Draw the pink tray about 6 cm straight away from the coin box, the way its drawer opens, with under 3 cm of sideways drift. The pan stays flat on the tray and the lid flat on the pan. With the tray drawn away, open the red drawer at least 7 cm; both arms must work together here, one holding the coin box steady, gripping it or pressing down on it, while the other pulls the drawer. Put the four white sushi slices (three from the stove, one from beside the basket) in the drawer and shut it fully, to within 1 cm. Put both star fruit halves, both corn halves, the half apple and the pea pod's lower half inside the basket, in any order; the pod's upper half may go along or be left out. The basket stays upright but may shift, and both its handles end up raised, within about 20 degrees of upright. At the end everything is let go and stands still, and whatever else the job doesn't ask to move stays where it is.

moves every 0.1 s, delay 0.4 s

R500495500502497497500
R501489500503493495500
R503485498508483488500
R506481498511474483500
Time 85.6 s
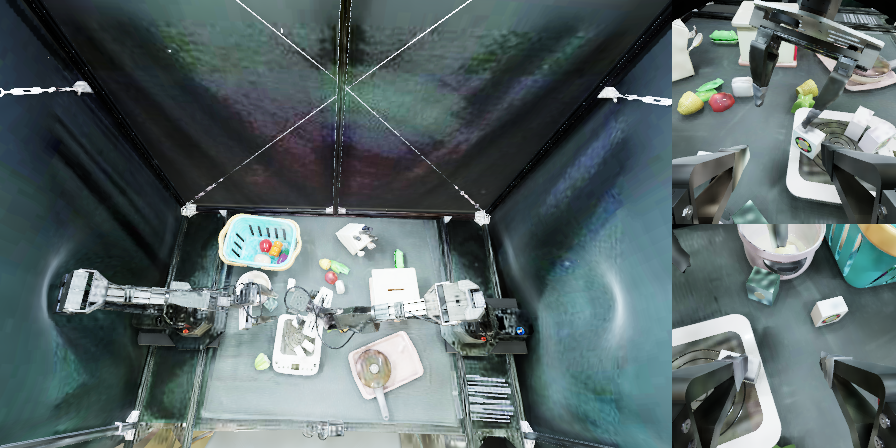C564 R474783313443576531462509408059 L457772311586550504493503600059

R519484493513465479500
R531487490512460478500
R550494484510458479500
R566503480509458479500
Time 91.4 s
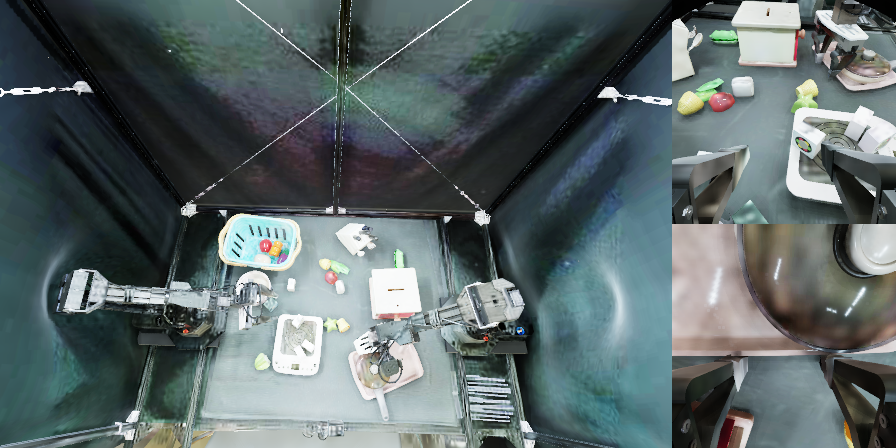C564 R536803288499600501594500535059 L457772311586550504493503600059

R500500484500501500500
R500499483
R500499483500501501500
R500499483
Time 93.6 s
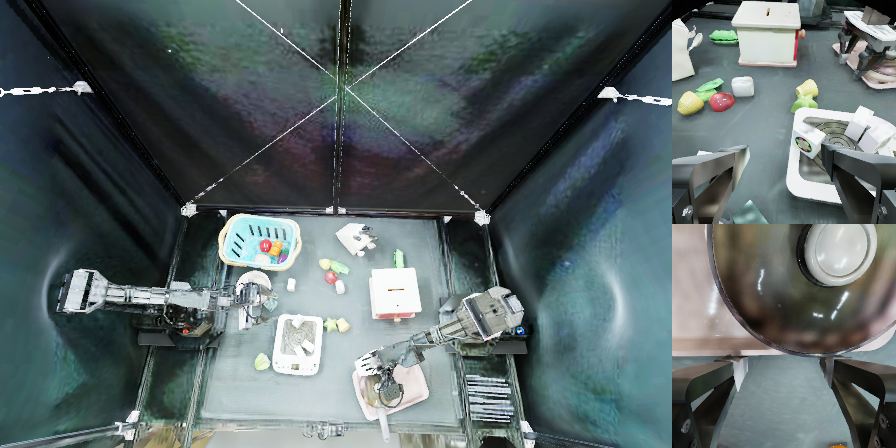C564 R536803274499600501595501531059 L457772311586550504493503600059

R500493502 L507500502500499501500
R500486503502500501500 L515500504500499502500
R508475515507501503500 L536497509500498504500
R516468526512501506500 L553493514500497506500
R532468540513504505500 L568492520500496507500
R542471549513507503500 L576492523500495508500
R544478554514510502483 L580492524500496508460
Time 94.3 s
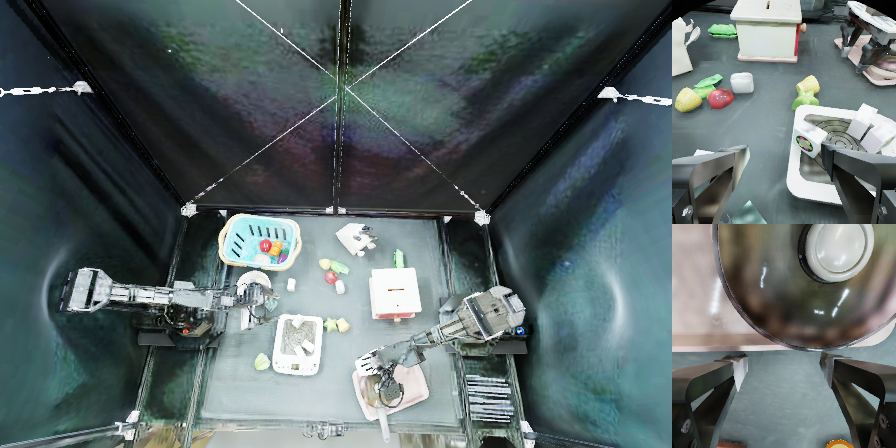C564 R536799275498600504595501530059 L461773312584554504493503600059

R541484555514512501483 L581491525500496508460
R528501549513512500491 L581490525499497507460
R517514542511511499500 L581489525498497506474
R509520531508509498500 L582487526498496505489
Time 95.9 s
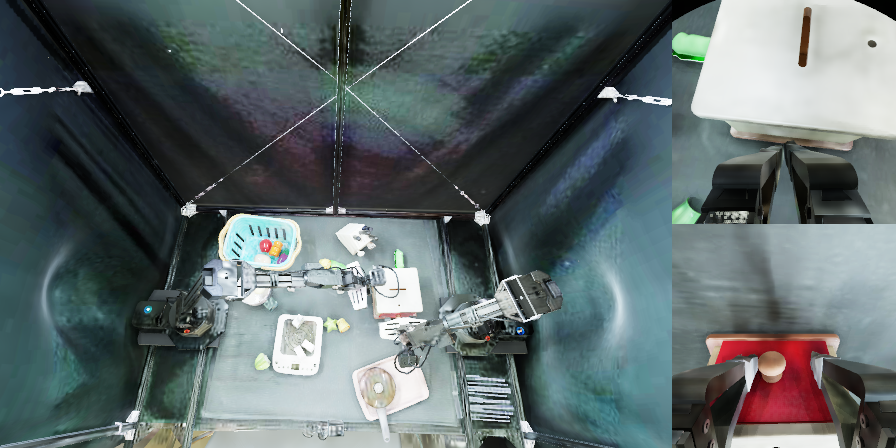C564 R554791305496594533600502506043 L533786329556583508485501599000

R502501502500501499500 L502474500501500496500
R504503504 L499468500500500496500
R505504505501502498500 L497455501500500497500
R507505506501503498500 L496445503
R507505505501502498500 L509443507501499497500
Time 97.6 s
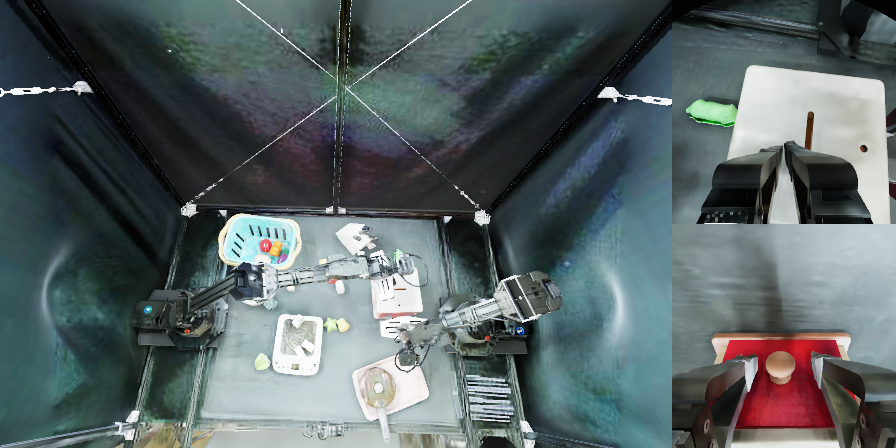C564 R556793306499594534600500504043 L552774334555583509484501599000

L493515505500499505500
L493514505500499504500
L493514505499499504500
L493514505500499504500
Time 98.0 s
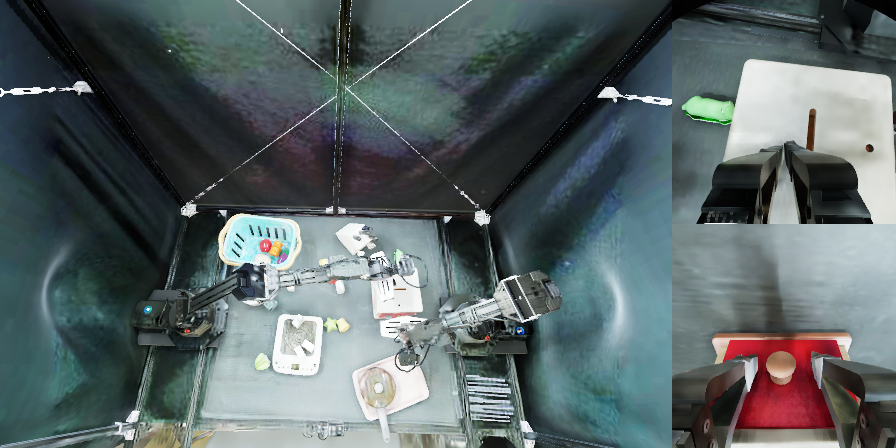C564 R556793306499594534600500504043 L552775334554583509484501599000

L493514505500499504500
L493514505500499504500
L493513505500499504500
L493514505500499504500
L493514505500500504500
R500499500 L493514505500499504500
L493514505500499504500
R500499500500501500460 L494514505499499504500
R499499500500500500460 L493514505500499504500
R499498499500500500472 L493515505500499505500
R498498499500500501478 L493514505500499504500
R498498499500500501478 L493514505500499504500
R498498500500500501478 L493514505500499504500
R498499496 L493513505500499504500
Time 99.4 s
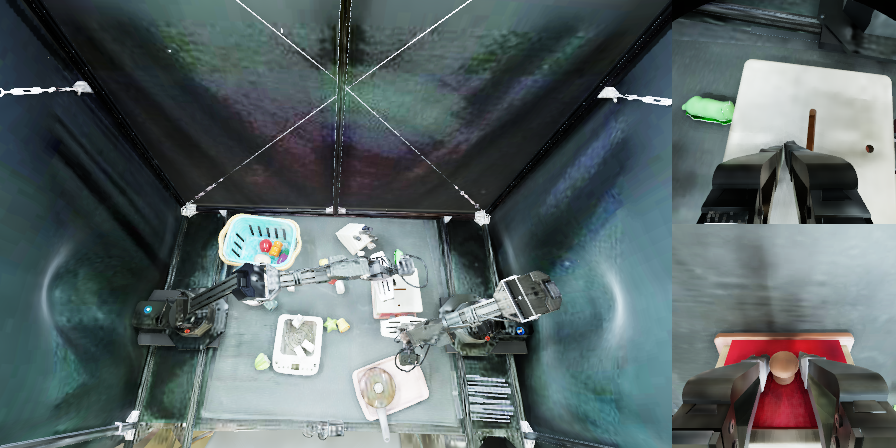C564 R557793306499594534600499504023 L552775334554583508484501599000

R498499491 L493513505500499504500
R499499481 L493514505500499504500
R499499472 L493514506500499504500
R499499466 L493514505500499504500
R499498465 L493514505500499504500
R499498464 L494514505500499504500
R499499463 L493514505500499504500
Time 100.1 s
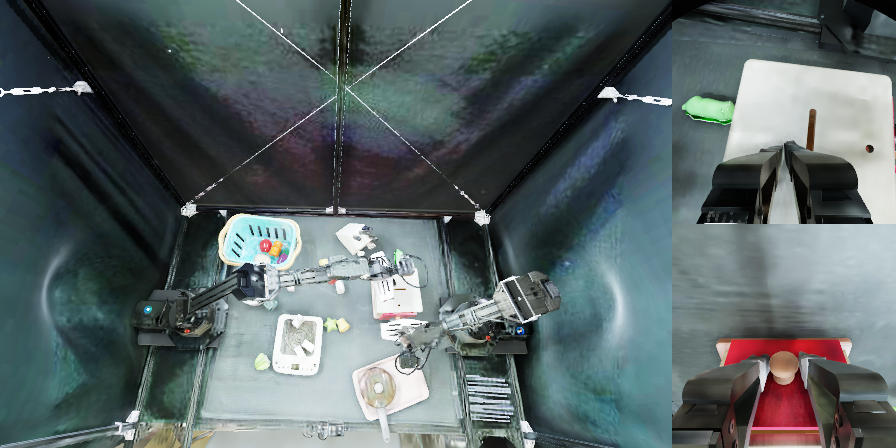C564 R557793302499594534600500503023 L552775334554583509484501599000

R499499464 L493515505499499505500
R499499465 L493514505500499504500
R498499473 L493514505500499504500
R499499480 L494514505500499504500
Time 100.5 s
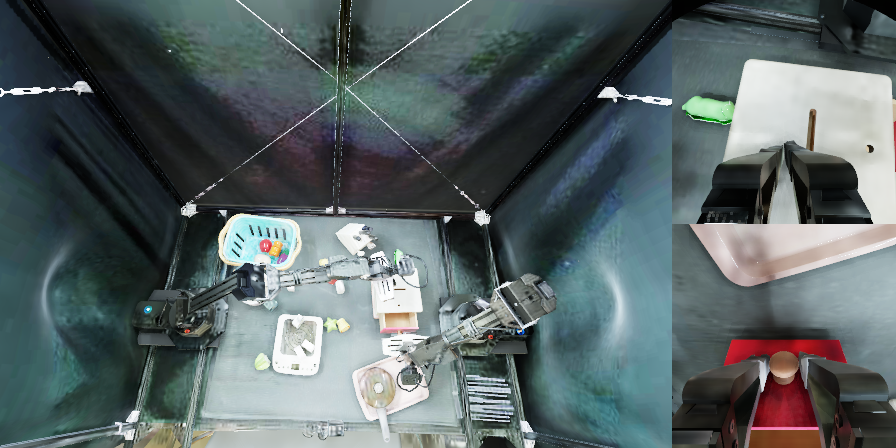C564 R557793290499594534600500503023 L552775334554583509484501599000

R499499489 L493514505500499504500
R499499493 L494513505499499504500
R499499496500500500516 L493514505500500504500
R499499496500500500516 L493515505499499504500
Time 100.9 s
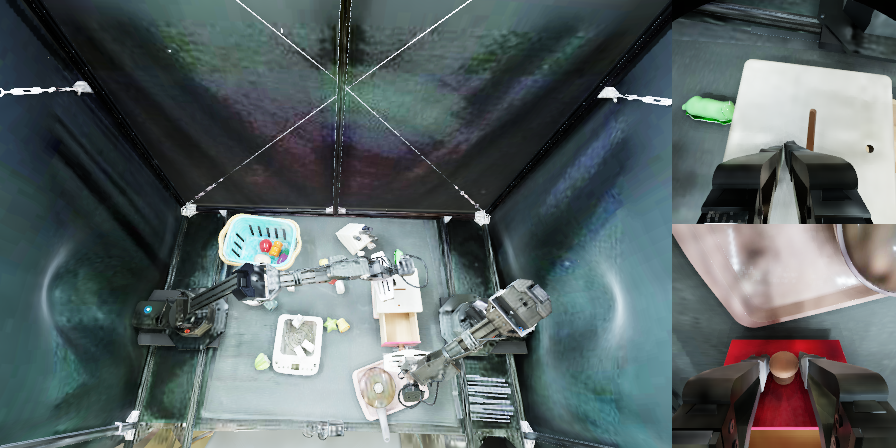C564 R557793281499594535600499503023 L552775334554583509484501599000

R498499496499499501514 L493514505499499504500
R499500497 L493514505500499504500
R500500498 L493514506500499504500
L494514505499499504500
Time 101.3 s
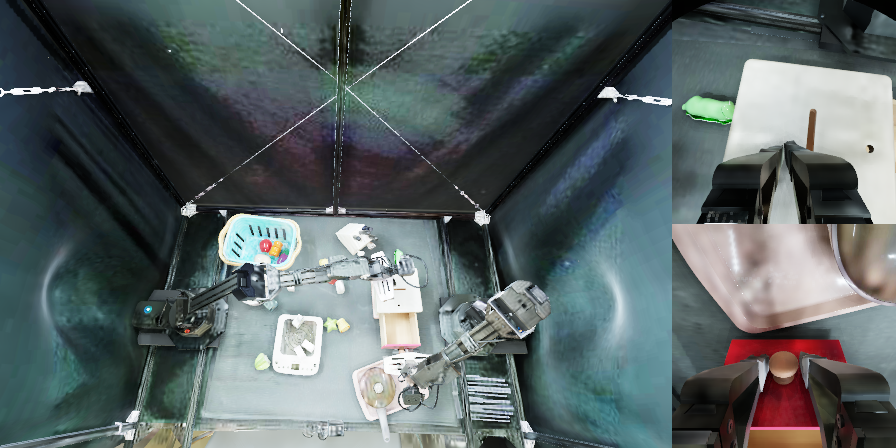C564 R557793280499594535600499503035 L552775334554584509484501599000

L493514505499499504500
L493515505499499504500
L493514505500499504500
L494514506500499504500
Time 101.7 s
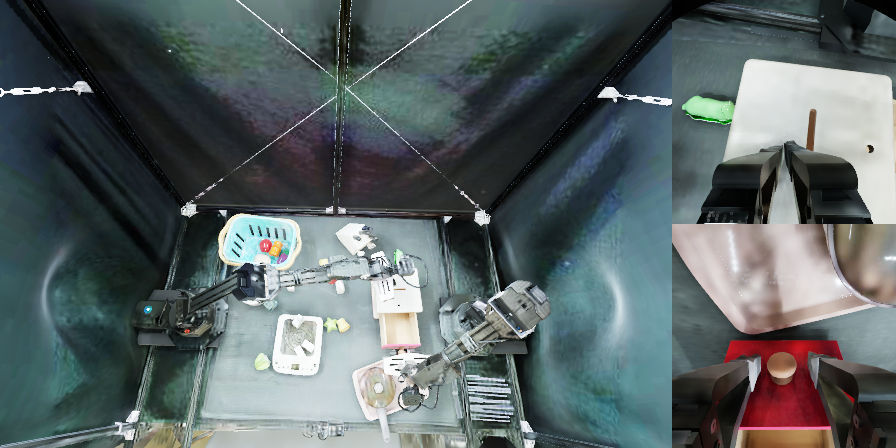C564 R557792279499594534600500504037 L552775334554583509484501599000

L494514505499499504500
L493514505500499504500
L493515505499499504500
L493514505500499504500
L494514506499499504500
L493514505500499504500
L493515505500499504500
R500494496500499499500 L497490503500500501500
R501488492501497499500 L502466501501500497500
R496473480500494500500 L487458506503503501540
R491461471498491501500 L472455512506506505540
R471467474495497501500 L451455521508509511540
R451477480492504501500 L436456530509511515524
R432492493490512501500 L428469535508512518511
R422500501489516502500 L425481534507512519500
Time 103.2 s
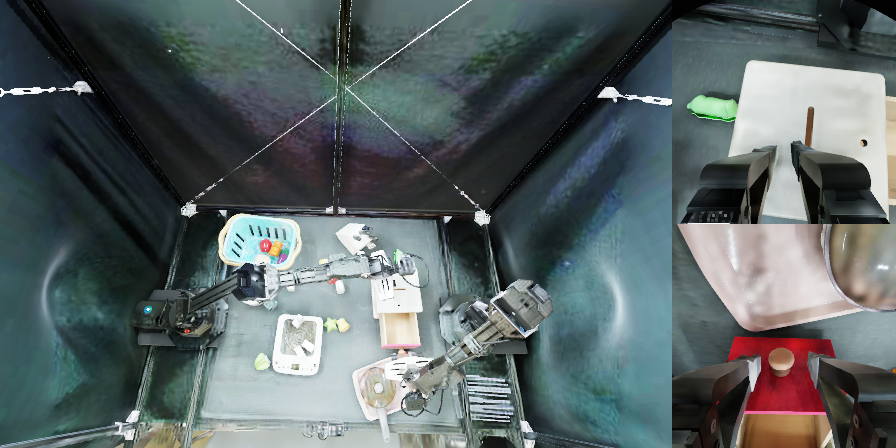C564 R556785274497594534599499510037 L549770333550586508488497599030

R418505510489518502500 L432493530505511517500
R417505515489518502500 L440503525503510515500
R419502523489518503500 L457504517502507510500
R422498530489518503500 L471501513501504506500
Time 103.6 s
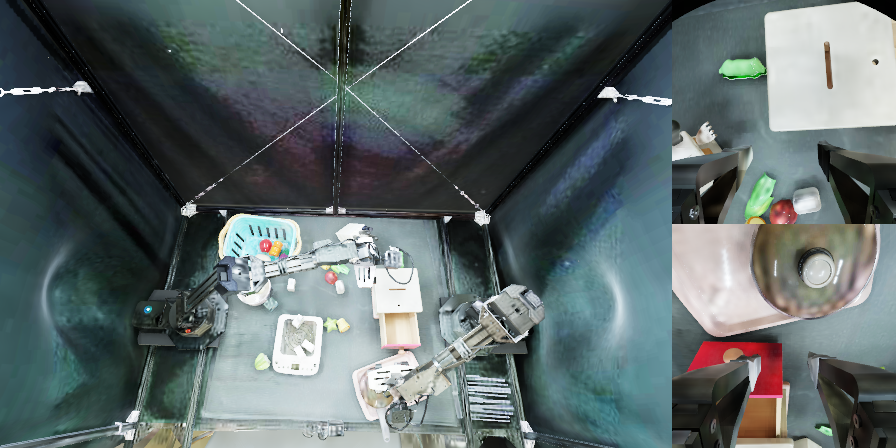C564 R537780269498597524600501502037 L526762343531595510507487599054

R430495535491516503500 L484495508
R439493537492515502500 L491492505
R457493529494511502500 L494490504
R470492522496507503500 L494489503
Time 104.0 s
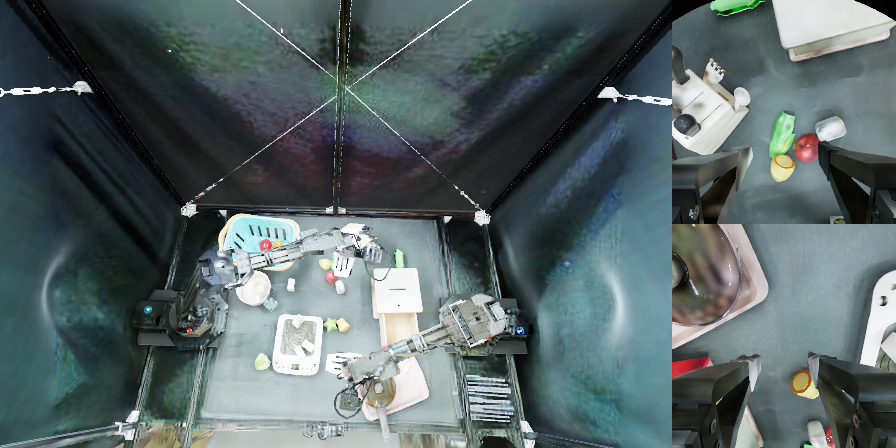C564 R509782275500599511598502481037 L511766349517598509520487597054

R484492511498504502500 L495488503
R491494504 L495489504
R495494502 L496492504
R496495503 L498496503
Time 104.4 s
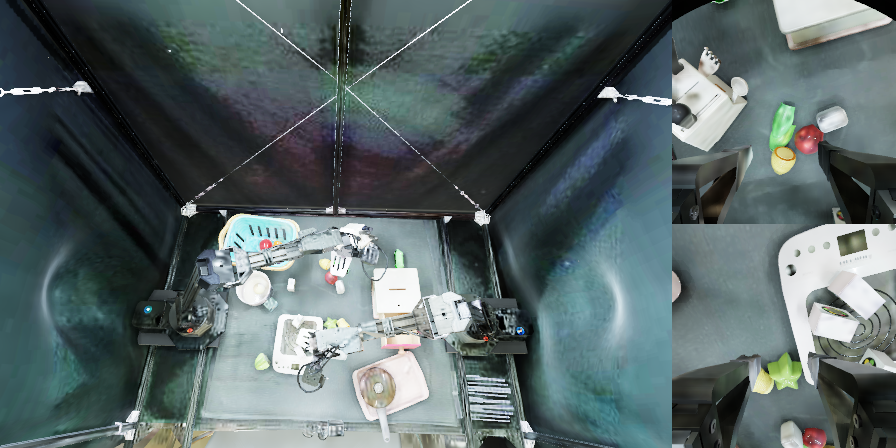C564 R493781286500600505594502467037 L510767350516598509521488597054

R497495501 L499498500
R497495501
R497495503
R498496503
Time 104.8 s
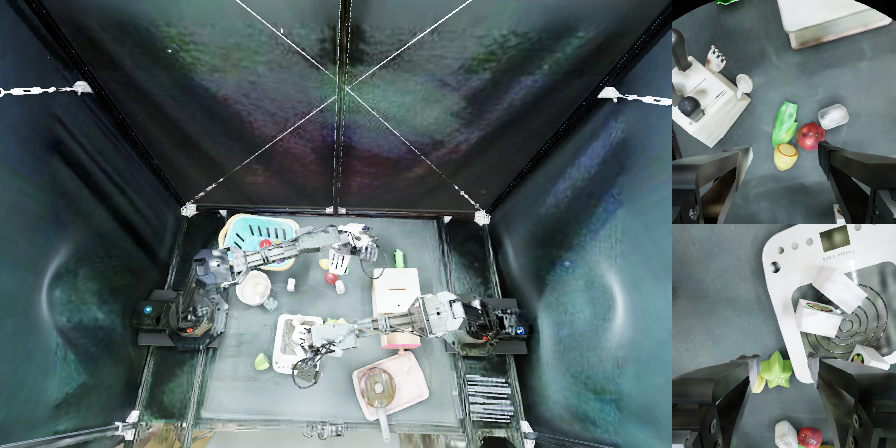C564 R491781286500600504594501466037 L509764351517598510520487597054

R498498502
R499497501
hold
hold
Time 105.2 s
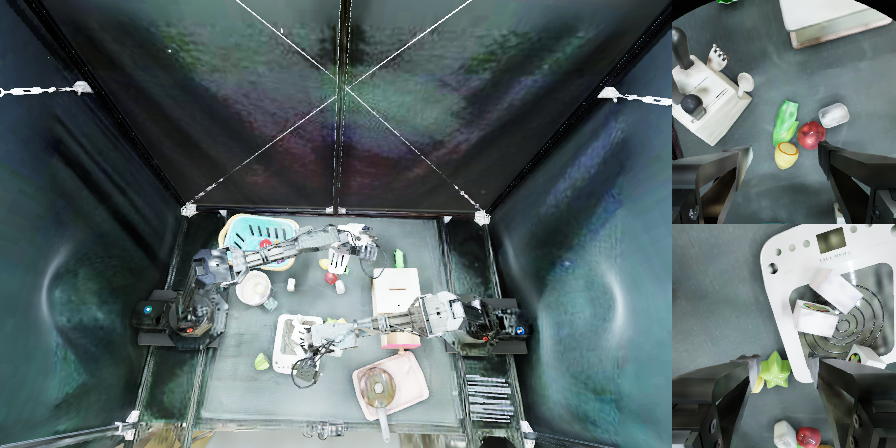C564 R491780286499600504594502466037 L509764351517598510520487597054

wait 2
R496498504500501502500
R492497507500502503500
R479494519501507505500
R469491528502510507500
R463496536503513507500
R459498540503514508500
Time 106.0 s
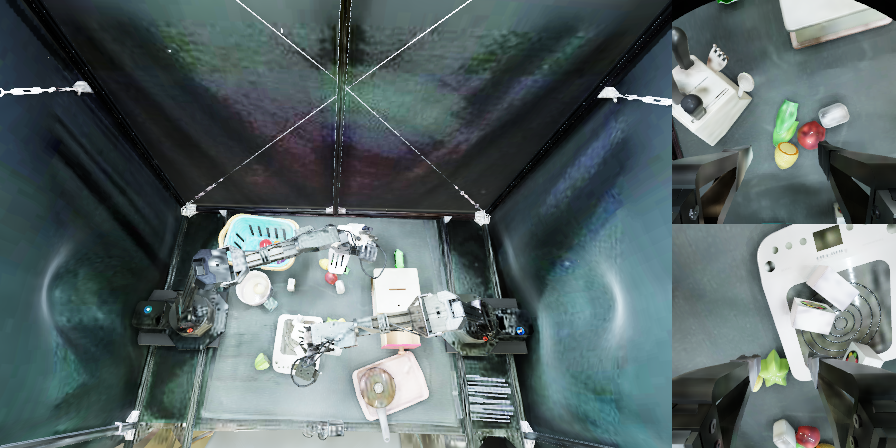C564 R490780287498600504594503465037 L509764351517598510520487597054

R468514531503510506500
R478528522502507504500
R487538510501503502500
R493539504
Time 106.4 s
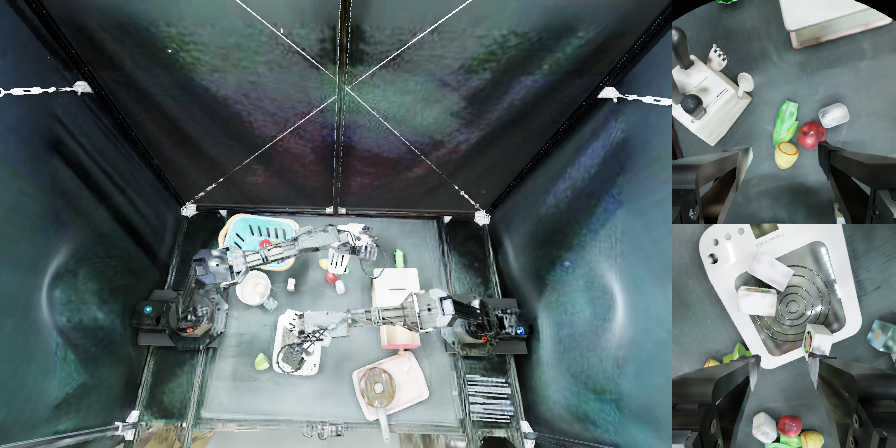C564 R477776298489599507587513453037 L509764351517598510520487597054

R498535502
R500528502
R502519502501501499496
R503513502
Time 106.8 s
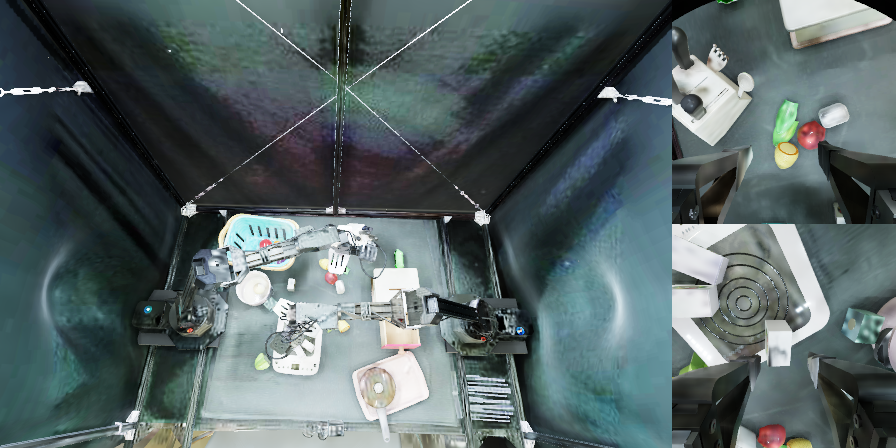C564 R471785303484598509584518448037 L509764351517598510520487597054

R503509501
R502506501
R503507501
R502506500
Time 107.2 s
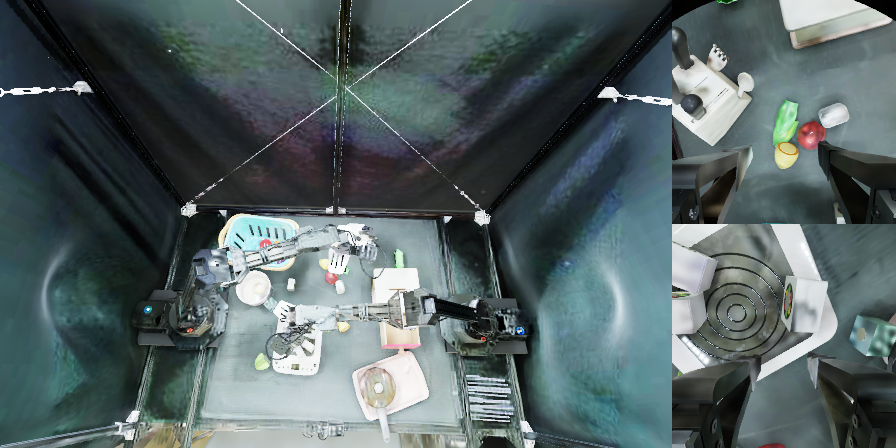C564 R470791303484598509584518448035 L509764351517598510520487597054

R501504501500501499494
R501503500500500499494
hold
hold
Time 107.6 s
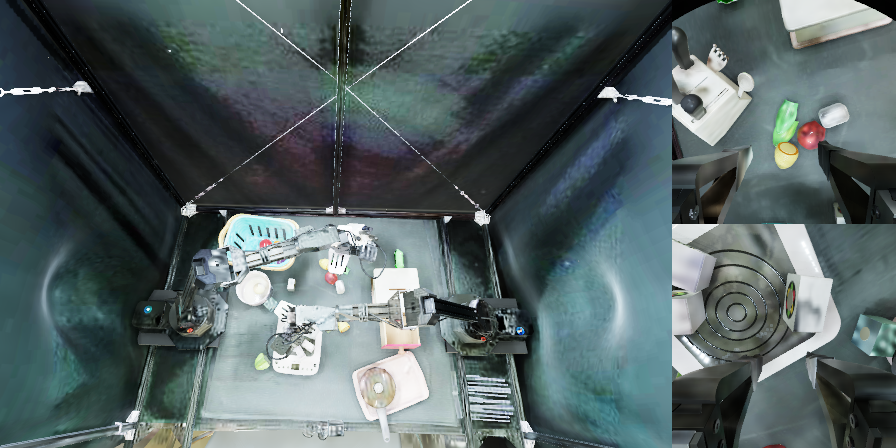C564 R471792304485598509583518448034 L509764351517598510520487597054

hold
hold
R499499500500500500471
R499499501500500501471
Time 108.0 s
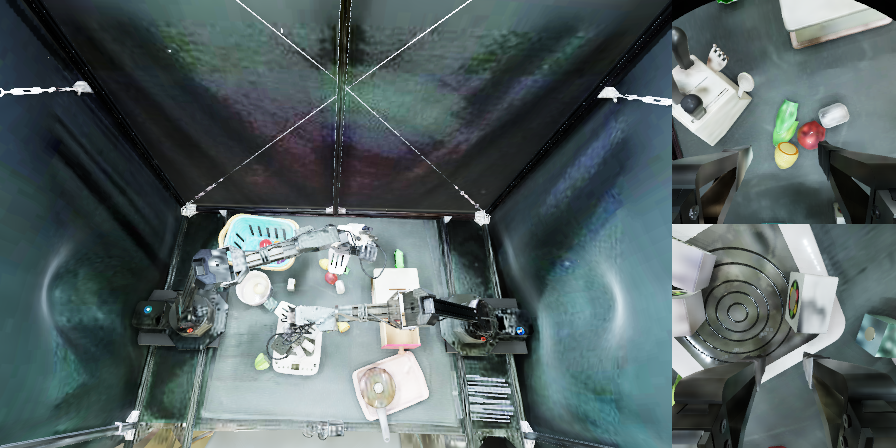C564 R471792304486599510583517447029 L509764351517598510520487597054

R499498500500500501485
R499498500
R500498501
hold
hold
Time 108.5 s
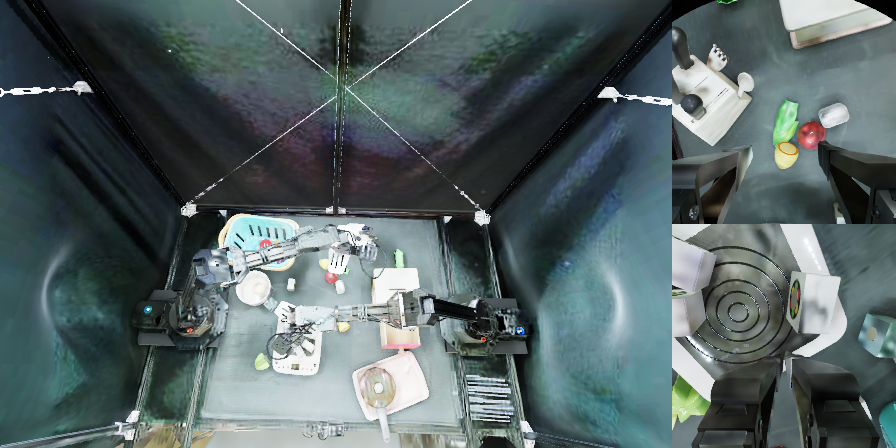C564 R471793304486599509583517448000 L509764351517598510520487597054

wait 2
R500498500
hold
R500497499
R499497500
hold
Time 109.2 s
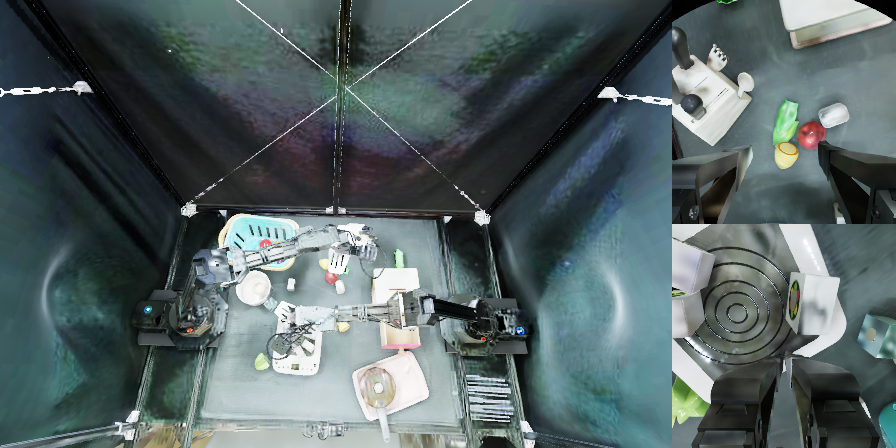C564 R471793304486599510583517448000 L509764351517598510520487597054

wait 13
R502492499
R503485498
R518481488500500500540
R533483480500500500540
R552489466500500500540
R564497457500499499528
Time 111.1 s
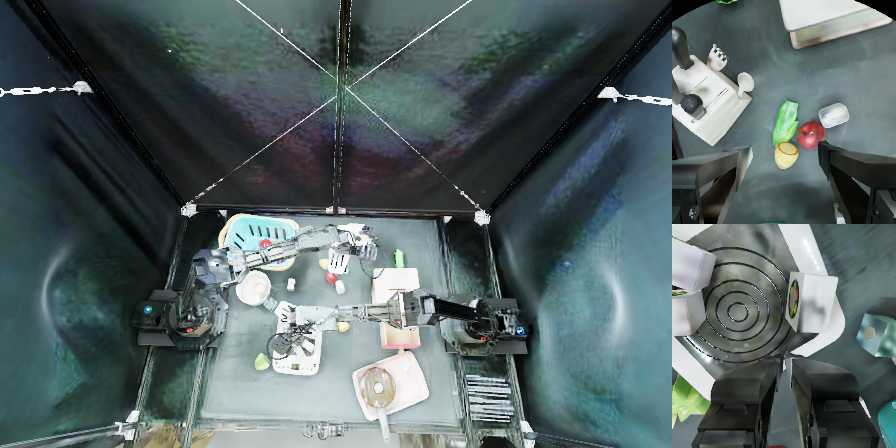C564 R472791304486599510583517447000 L509764351517598510520487597054

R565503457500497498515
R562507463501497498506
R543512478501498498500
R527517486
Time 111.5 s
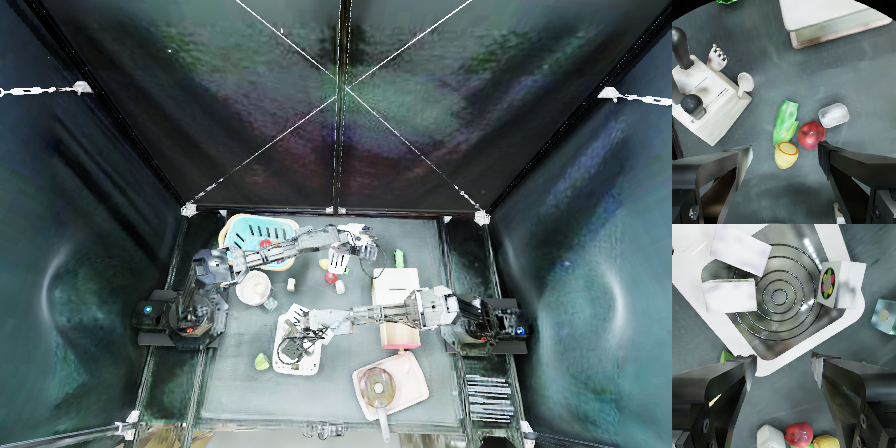C564 R486784295484598509581518445053 L509764351517598510520487597054

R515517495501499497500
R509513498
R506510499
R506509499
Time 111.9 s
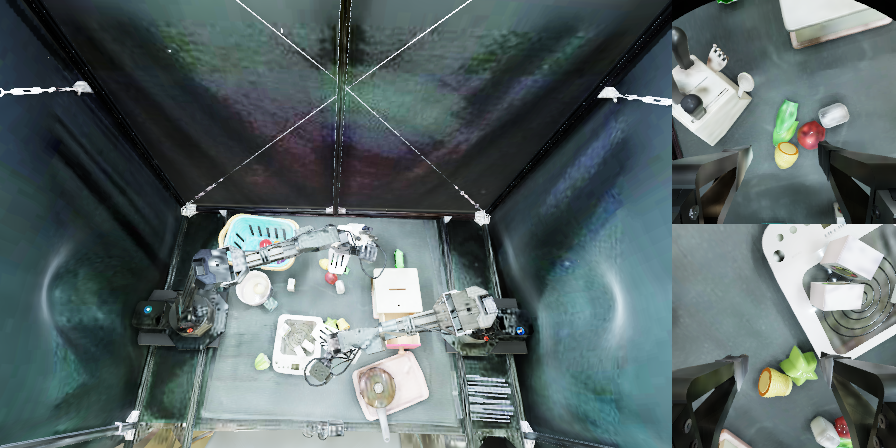C564 R501785285484598508583518447058 L509764351517598510520487597054

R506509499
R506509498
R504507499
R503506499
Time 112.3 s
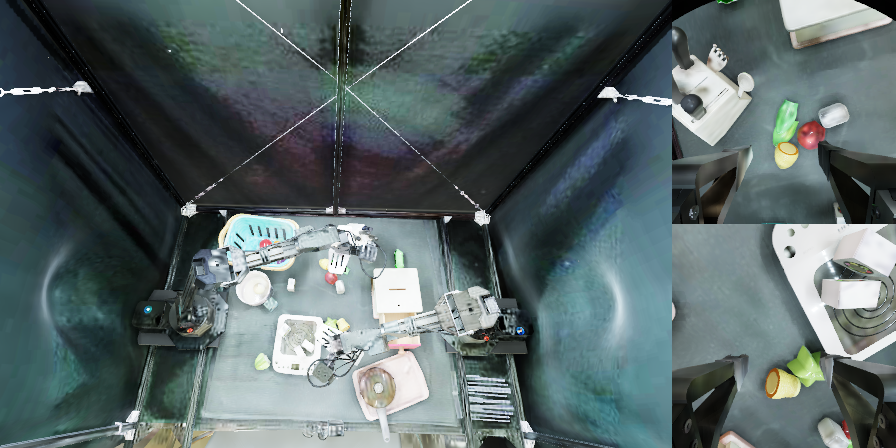C564 R502786285484598508582518446058 L509764351517598510520487597054

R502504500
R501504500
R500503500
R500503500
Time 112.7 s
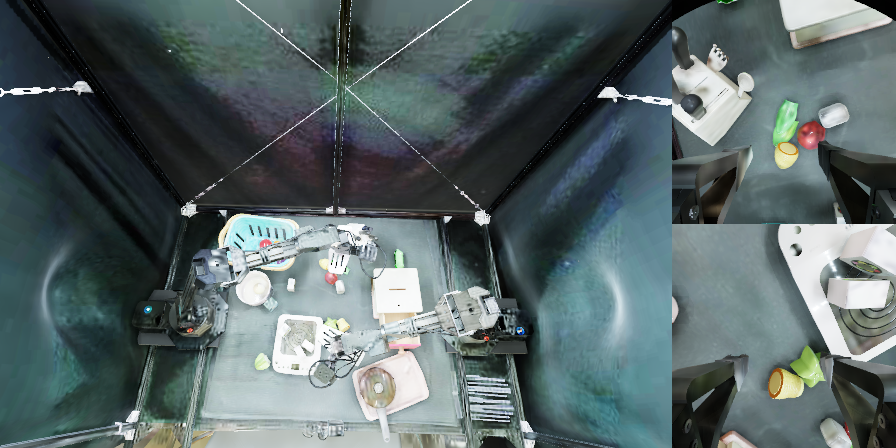C564 R503787285485598509583517447058 L509764351517598510520487597054

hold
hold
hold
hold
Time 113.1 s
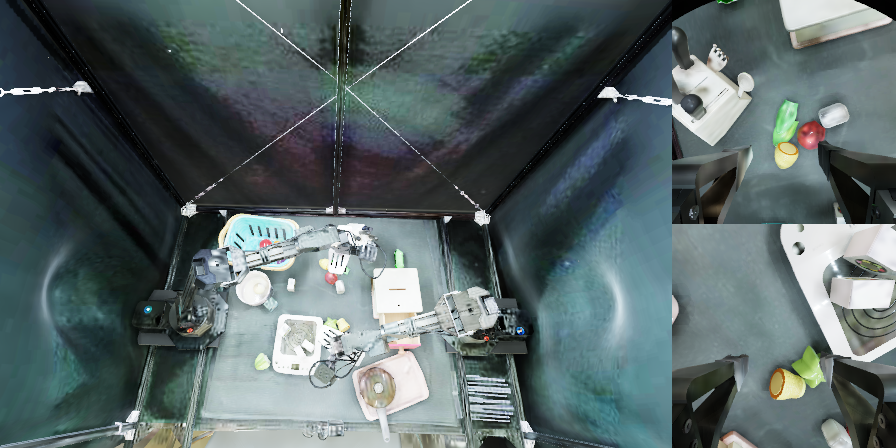C564 R503787285486599509583517447058 L509764351517598510520487597054

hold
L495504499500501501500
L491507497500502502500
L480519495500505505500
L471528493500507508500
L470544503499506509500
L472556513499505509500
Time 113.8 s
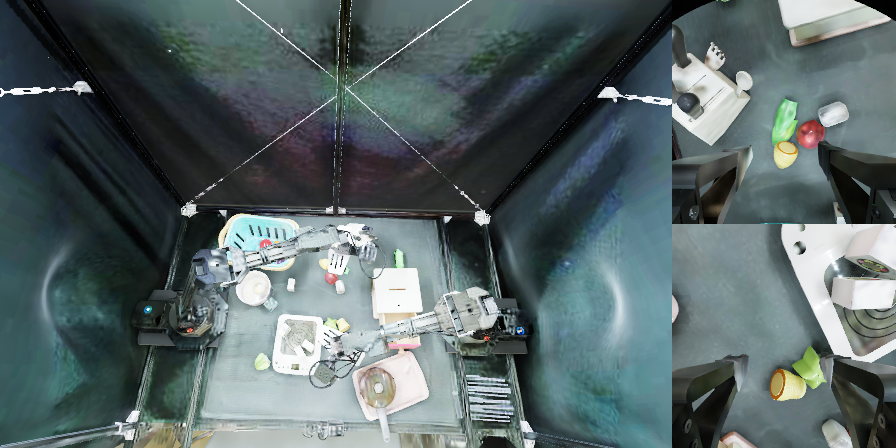C564 R503788285486599509583517447058 L507765350516598509521488597054

L478561522499502508500
L481565528498500509500
L487558524499499507500
L491550517499499506500
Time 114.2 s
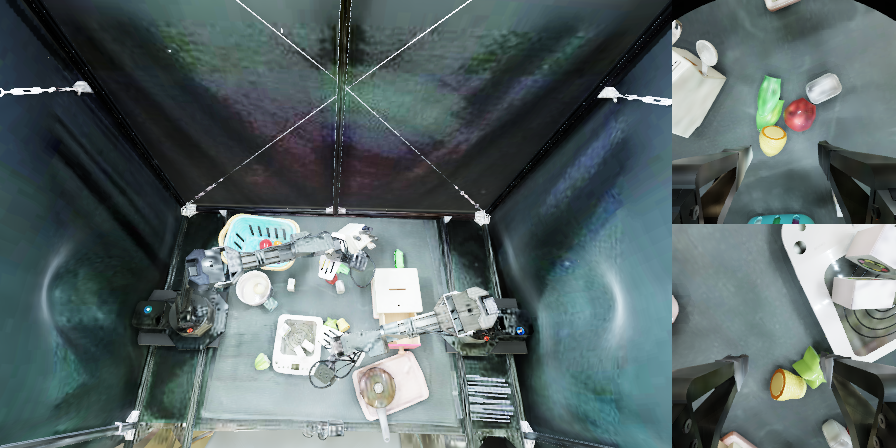C564 R503788285486599509583517447058 L499778349508599508531490595054

L494538509499499504500
L495531505499500503500
L494521504499499502493
L495514503499499502493
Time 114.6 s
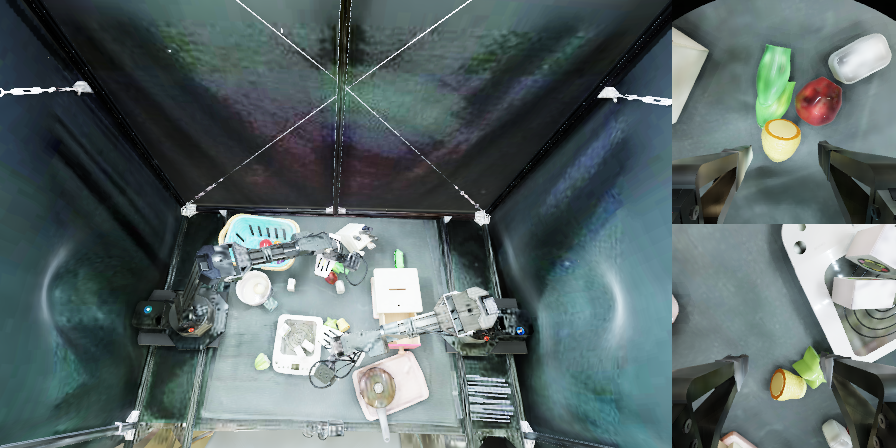C564 R503788285486599509583517447058 L495795357502600507531493595054

L494511502
L494510502
L494510502
L495509503
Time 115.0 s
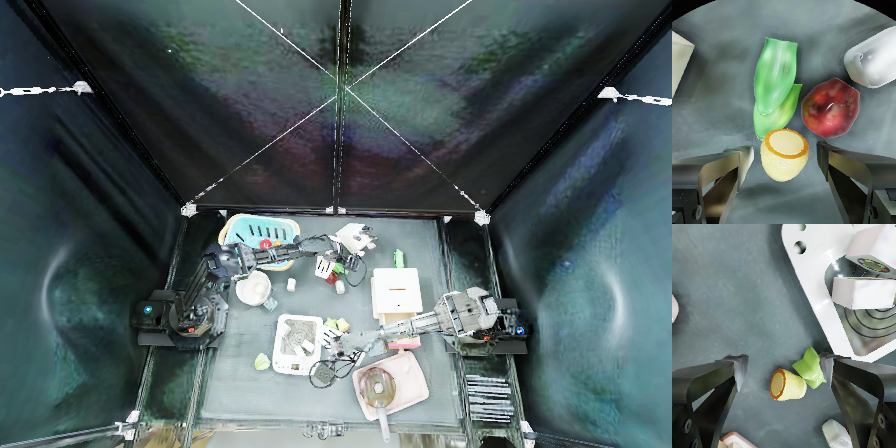C564 R503788285486599509583517447058 L495800357502600507531493595048

L496507503499500502460
L497503502500500501460
L498502500500500501466
L499501500500500500470
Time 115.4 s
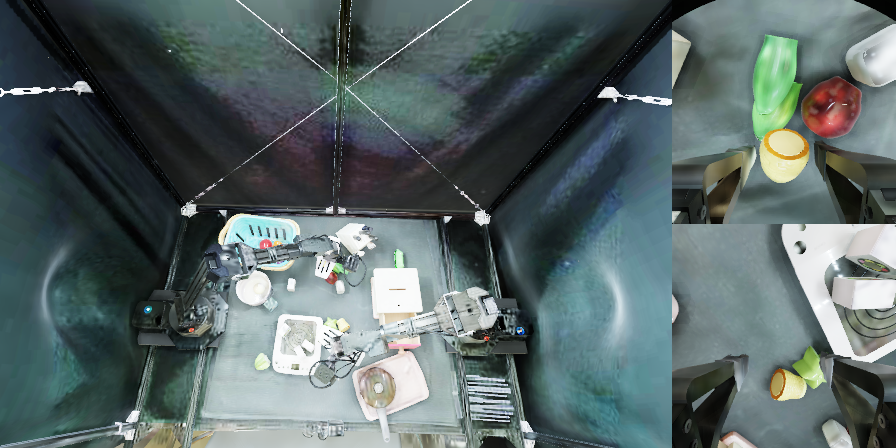C564 R503788285486599509583517447058 L494802358500600506531494595048

L499501499500500500470
L499501500500500500470
hold
hold
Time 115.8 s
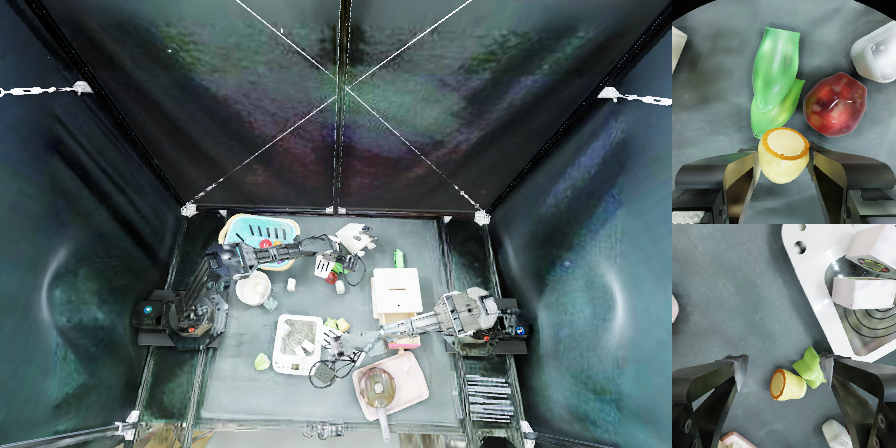C564 R503788285486599509583517447058 L494802358500600506531494595031

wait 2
R499492500 L498492499500501500490
R499486499 L497483498
R485480504496501502500 L487466493501505500490
R469475508493502504500 L480448488502508498490
R455480515489504504500 L471434482502509497490
R449487520488505503500 L464430478502508498490
R460492516490504503500 L458430477501506498490
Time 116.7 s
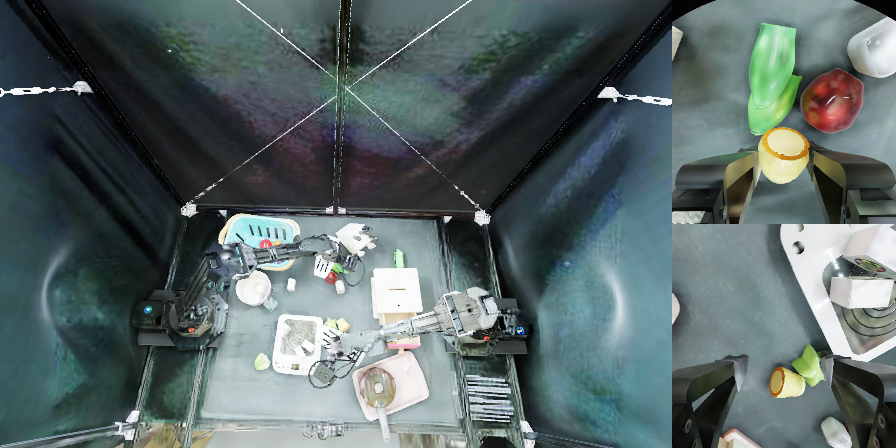C564 R502785284486599508584516447058 L491800357498600505533496594030

R472495511492503502500 L455433475501505498490
R486497504495501501500 L450437478501503498490
R494497501 L445441481
R498497501 L439460494501497499490
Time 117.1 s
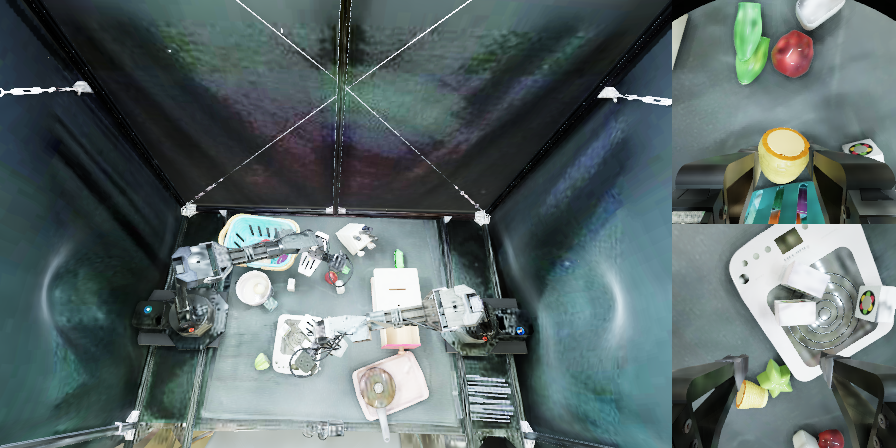C564 R486779290481598497580513442058 L479778352500600507541493591030

R499498502 L433478508501491499490
R500499502 L437507526501485500490
R499499502 L443528537501482500490
L453546543501482500490
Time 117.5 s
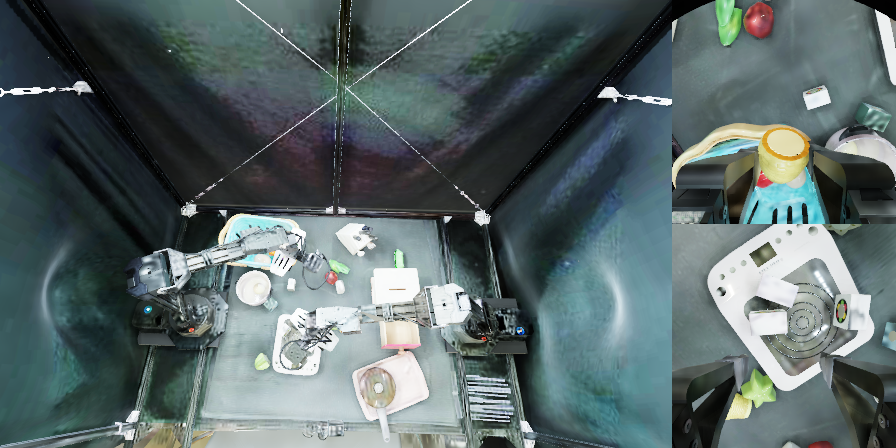C564 R483778290481598493580512441058 L460757346502600508543491590030

R500499502 L460552545501483500490
L467557542501487500490
L471561541500490501490
L480557530500495501490
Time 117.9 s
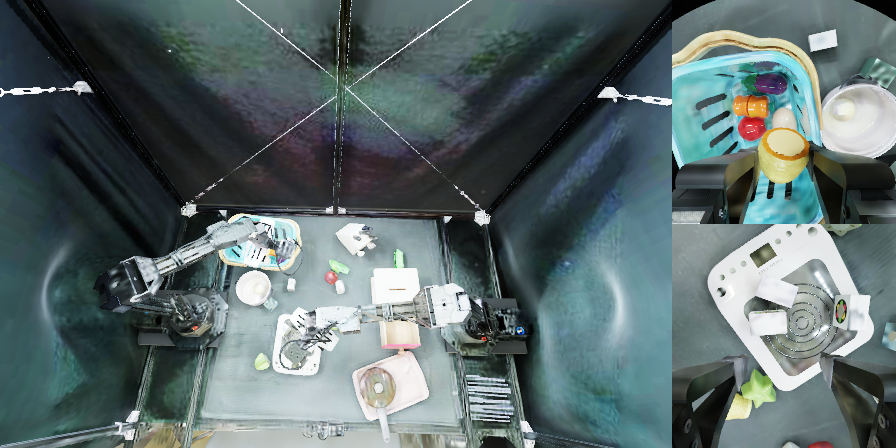C564 R483778290481598493580511441058 L440764358501599510523490597030

L487552520501499501490
L495540509
L499530503
L499518500
